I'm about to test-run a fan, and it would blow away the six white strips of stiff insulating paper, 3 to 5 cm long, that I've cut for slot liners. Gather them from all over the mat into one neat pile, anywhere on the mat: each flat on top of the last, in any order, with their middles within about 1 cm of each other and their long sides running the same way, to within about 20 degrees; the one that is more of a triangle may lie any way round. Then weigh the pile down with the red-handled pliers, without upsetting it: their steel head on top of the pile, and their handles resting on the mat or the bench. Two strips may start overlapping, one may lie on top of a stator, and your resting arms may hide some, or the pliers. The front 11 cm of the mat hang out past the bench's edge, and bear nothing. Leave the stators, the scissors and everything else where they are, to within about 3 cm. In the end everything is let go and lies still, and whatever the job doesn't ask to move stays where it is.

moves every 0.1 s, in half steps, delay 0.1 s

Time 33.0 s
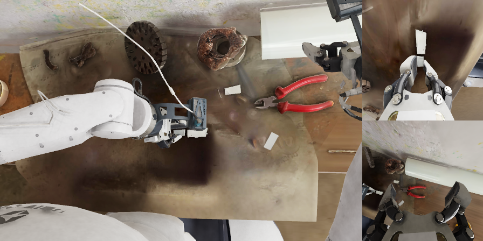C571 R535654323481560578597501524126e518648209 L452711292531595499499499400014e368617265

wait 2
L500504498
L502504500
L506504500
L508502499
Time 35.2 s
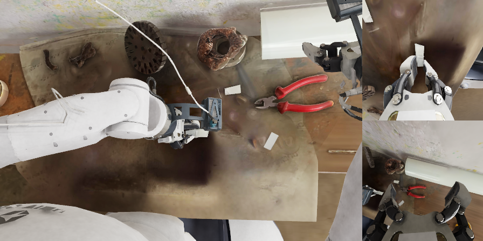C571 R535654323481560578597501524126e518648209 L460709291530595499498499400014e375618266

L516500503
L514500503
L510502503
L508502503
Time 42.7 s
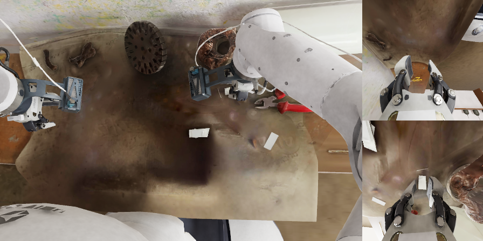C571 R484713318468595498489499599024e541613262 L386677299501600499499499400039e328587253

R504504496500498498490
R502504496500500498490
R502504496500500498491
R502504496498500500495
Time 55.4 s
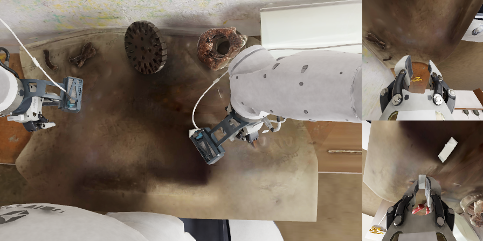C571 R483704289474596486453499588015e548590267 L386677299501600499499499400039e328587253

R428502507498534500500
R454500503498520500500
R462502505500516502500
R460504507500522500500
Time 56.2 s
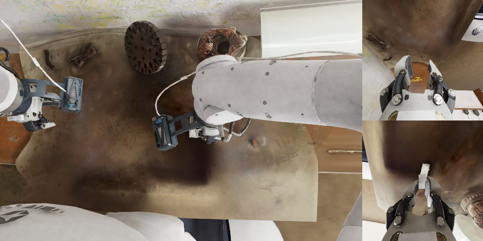C571 R467705292471596495482500598015e542596270 L386677299501600499499499400039e328587253

R480512499500516502500e496524494
R484510501500512500500
R484508499498512500500
R490506501500508500500
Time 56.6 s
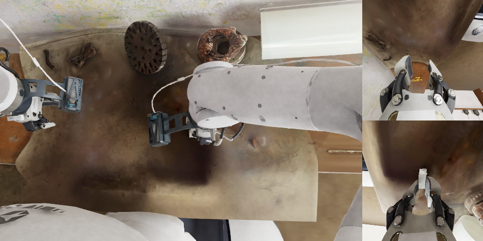C571 R464707292470595498493500600015e541599270 L386677299501600499499499400039e328587253

R494508498
R498512500
R498512500
R498508498
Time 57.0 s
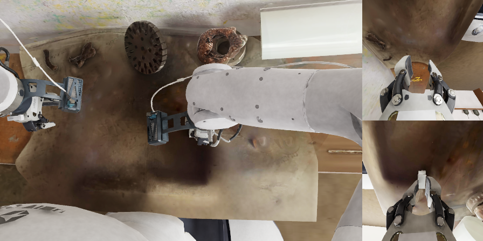C571 R464708293470595499494500600015e540600270 L386677299501600499499499400039e328587253

R498504496
R498502498
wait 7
R500500498500500500522
R500500500500500500522
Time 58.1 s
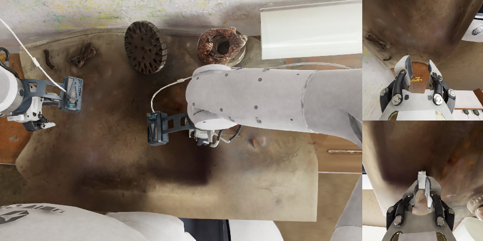C571 R463708292470595498494500600021e540600269 L386677299501600499499499400039e328587253

R506482502500500500516
R514464505
R540466521502496496500
R558478532501490492500
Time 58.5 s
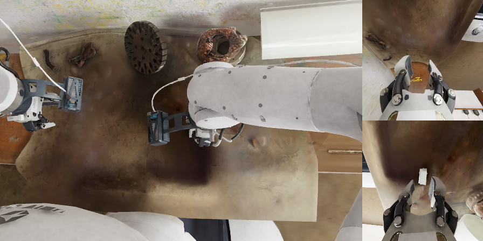C571 R466704293471596497492500600037e543598269 L386677299501600499499499400039e328587253

R565488533501490492500
R567492535503492492500e523490488
R571496535503492490500e523494486
R569498535503494490500
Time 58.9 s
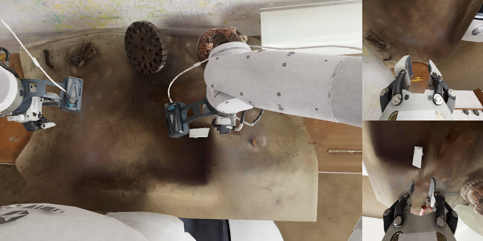C571 R480703298478597496483500599037e547594268 L386677299501600499499499400039e328587253

R567498535503492492500
R571498535503492492500
R573498535503492490500
R573498535503492490500
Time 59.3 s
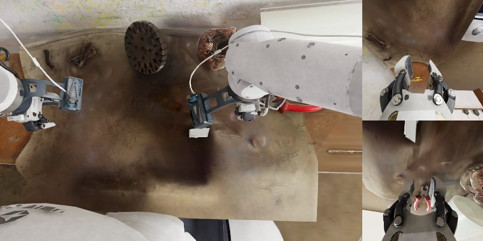C571 R493703304484599496476500597037e549592266 L386677299501600499499499400039e328587253

R571498535503492492500
R573498535503492492500
R573498533503492490500
R569498533503492490500
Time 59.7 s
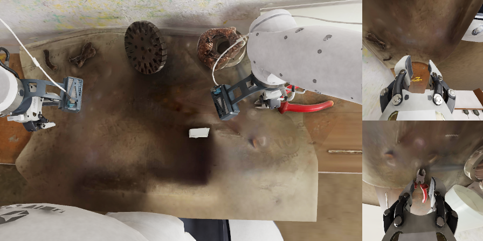C571 R507703311491600497469500595037e551591266 L386677299501600499499499400039e328587253

R560498528503494492500
R546498523502496496500
R537504517502496496500e493482511
R533506516504496494500e487482513
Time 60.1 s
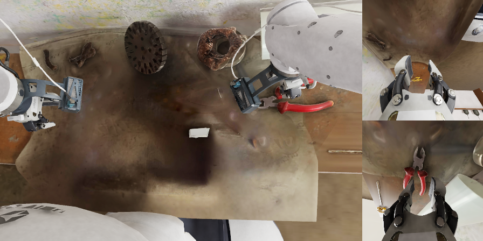C571 R516704315494600498465500594037e551589266 L386677299501600499499499400039e328587253

R529506514504494494500
R523504512
R517504511502498498500
R513504507e487488511
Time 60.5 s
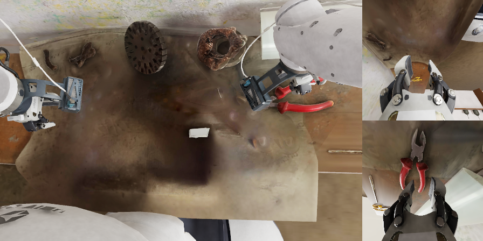C571 R521705317498600500462499592037e549587267 L386677299501600499499499400039e328587253

R510504503500498498500e485484513
R517502509
R517502511502498496500
R511502507
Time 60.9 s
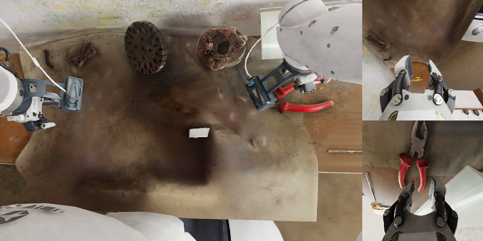C571 R523706318499600500461500592037e547586269 L386677299501600499499499400039e328587253

hold
Re494492506
Re494490506
R502496504
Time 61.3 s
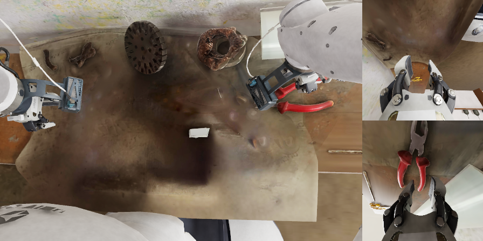C571 R523706318500600499460500592037e547586270 L386677299501600499499499400039e328587253

R500496504
R498498504
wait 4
R498504502502496500500
R498508504502492500500
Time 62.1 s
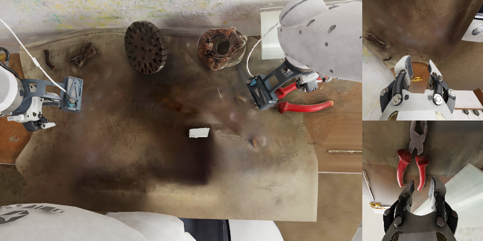C571 R523706319500600500459499591037e546585270 L386677299501600499499499400039e328587253

R500510500500494500500
R502512498
R502514498
R500516498e485500509
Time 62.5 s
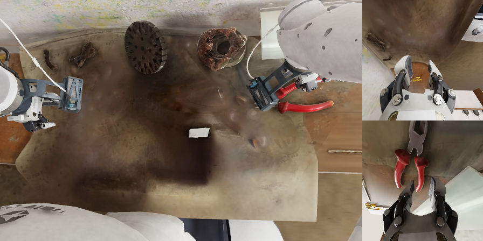C571 R523708319499600501457499590037e545586271 L386677299501600499499499400039e328587253

R502510498e485494511
R506508500
R504508504
R500512500
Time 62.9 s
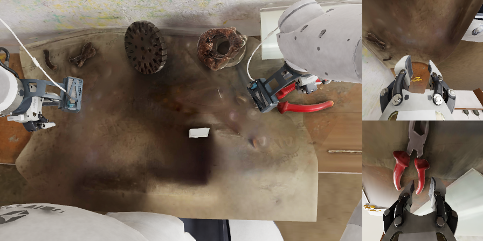C571 R523710319500600501457499590037e543587272 L386677299501600499499499400039e328587253

R500514498
R502514498
R500510500
R500504498
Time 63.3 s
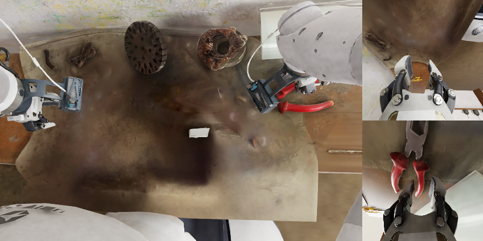C571 R523712319499600500457499590037e542588272 L386677299501600499499499400039e328587253

hold
hold
hold
R502502498500500500462
R500502500500500500462
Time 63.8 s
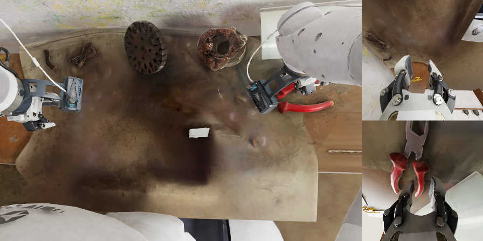C571 R523713319500600501457499590024e542588272 L386677299501600499499499400039e328587253

R502500500500500500475
R502500500500500500484
R502500500500500500484
R502500498500500500484
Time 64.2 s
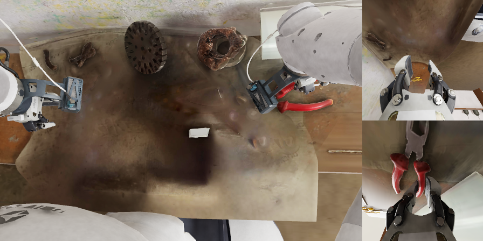C571 R523713319499600501457499590016e542588272 L386677299501600499499499400039e328587253

hold
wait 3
R500480500
R498460500
R470452500500492502490
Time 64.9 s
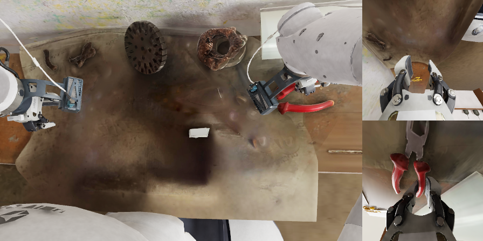C571 R523709318500600500457500590016e543586272 L386677299501600499499499400039e328587253

R444458496500486504490
R435464493500484506490
R431478493500484506490
R427490493500484504490
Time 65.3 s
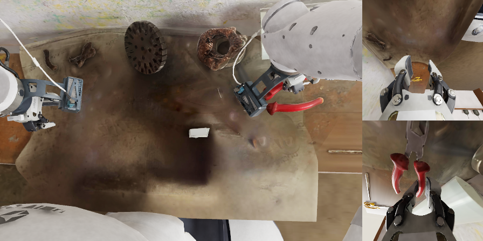C571 R513703316497600500448499586016e542581273 L386677299501600499499499400039e328587253

R419496490498482504490
R447498492498488502490e469492516
R449498492498490502490
R441498492500486502490
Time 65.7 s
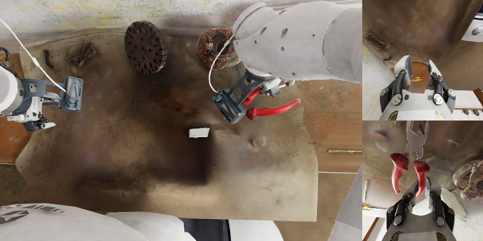C571 R501703314496600498441499581016e537581276 L386677299501600499499499400039e328587253

R421498488500482504490
R447498492500490504490
R447500492498490504490
R441504492498488502490
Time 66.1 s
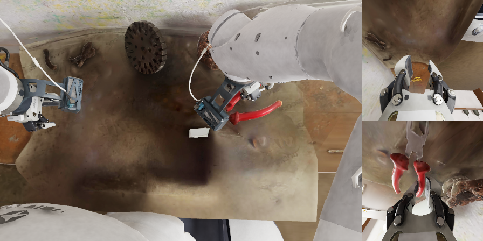C571 R491703312494600498434498575016e531581278 L386677299501600499499499400039e328587253

R431504489498486504490
R447502492498488504490
R472500498500494502490e473494508
R480510499500494502490e473498508
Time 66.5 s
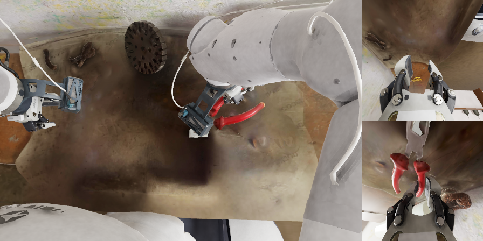C571 R480704310491600496429497570016e526582279 L386677299501600499499499400039e328587253

R488518501500490500490
R486520499498490500490
R486516497498492502490
R488512499500494502490
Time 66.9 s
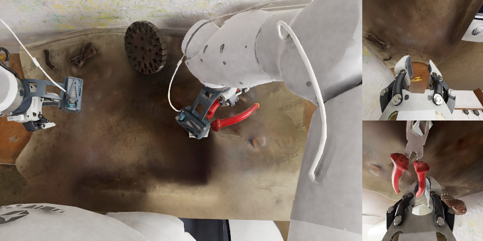C571 R478707310491599495424497565016e522584280 L386677299501600499499499400039e328587253

R490512501500494500490
R492508499
R496508500
R498512500
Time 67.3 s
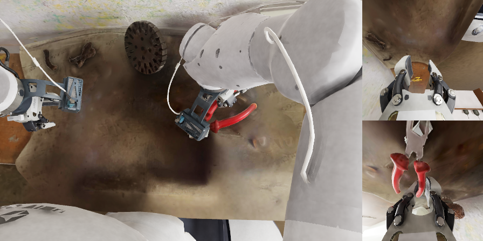C571 R477709310491599494423497564016e520585280 L386677299501600499499499400039e328587253

R496512500
R496506500e486498503
Re488494503
R498498504
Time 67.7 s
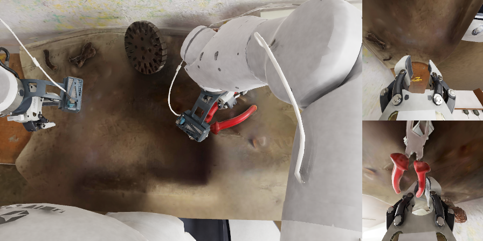C571 R477711309491599494423497564016e519586280 L386677299501600499499499400039e328587253

R498498504
R496498502
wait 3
R498498502500500502522
R498498502500500502522
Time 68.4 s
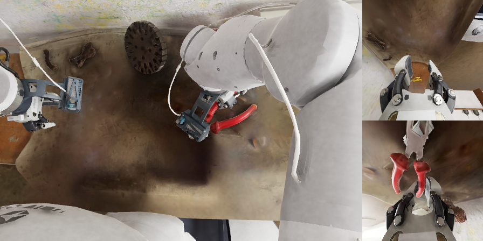C571 R476710310491599494423497564018e518586280 L386677299501600499499499400039e328587253

R500498500500500500519
hold
R502476500
R502454500
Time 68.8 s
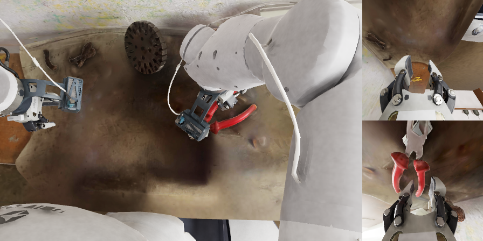C571 R476709309491599494423497563037e520582280 L386677299501600499499499400039e328587253

R514418499
R526394494
R556398492
R575416486
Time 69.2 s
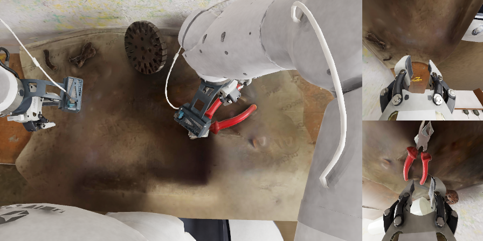C571 R481691309490599494423496563037e527571278 L386677299501600499499499400039e328587253

R573446483
R555464486
R527484490
R512496497e500488498
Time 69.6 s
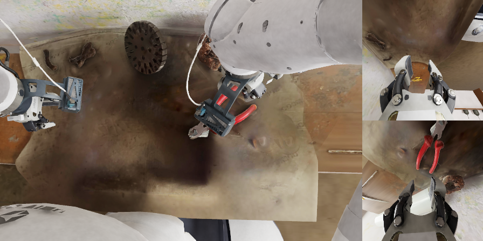C571 R492683306491599495423496564037e536561274 L386677299501600499499499400039e328587253

Re492492503
hold
hold
hold
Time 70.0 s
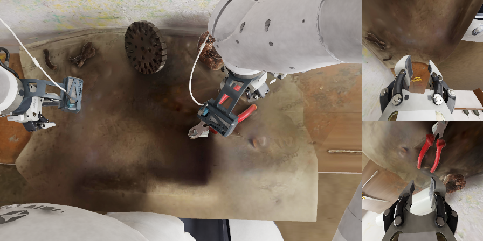C571 R493683306491599494423496563037e536560274 L386677299501600499499499400039e328587253

hold
hold
hold
hold
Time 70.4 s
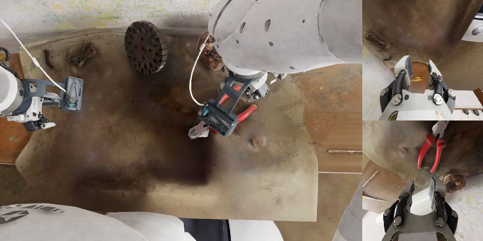C571 R493683306491599494423497563037e536560274 L386677299501600499499499400039e328587253

hold
hold
hold
hold
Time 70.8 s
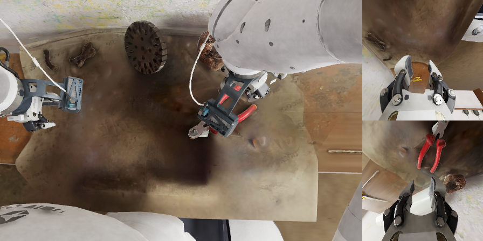C571 R493683306491599494423497563037e536560274 L386677299501600499499499400039e328587253

hold
hold
hold
hold
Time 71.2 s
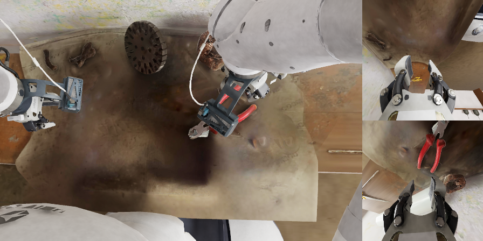C571 R493683306491599494423497563037e536560274 L386677299501600499499499400039e328587253

done
